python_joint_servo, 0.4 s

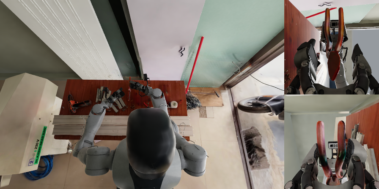R joints -48 -105 89 -45 -13 -10 52, 573 123 163, 45 89 -1, 0 -1 -100, 56. L joints 75 -54 -70 -81 -38 -14 -37, 504 194 166, 68 -73 -1, 1 0 100, 68. Camera 70 7 1237, 35 2 -94, 0 -100 -2
right.servo_j([-0.831, -1.827, 1.548, -0.777, -0.228, -0.173, 0.901])
right.gripper.move(0.056)
left.servo_j([1.306, -0.937, -1.218, -1.421, -0.671, -0.248, -0.638])
left.gripper.move(0.068)

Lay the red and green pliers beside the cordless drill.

right.servo_j([-0.832, -1.827, 1.548, -0.781, -0.227, -0.173, 0.902])
right.gripper.move(0.015)
left.servo_j([1.295, -0.952, -1.206, -1.426, -0.654, -0.235, -0.618])
left.gripper.move(0.069)
